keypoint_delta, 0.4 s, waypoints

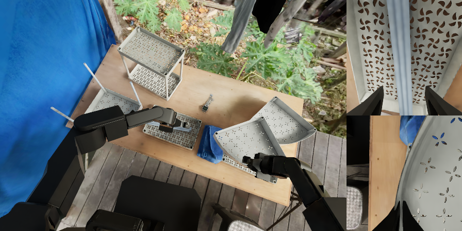R 332 891 75, -33 94 9, 28 1 96, 3. L -35 950 291, -2 99 13, -23 12 -97, 51. Camera 1026, -1 94 34, 100 1 0

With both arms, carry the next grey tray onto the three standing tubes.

R500500500501500504499500495 L496478442550506544573458551
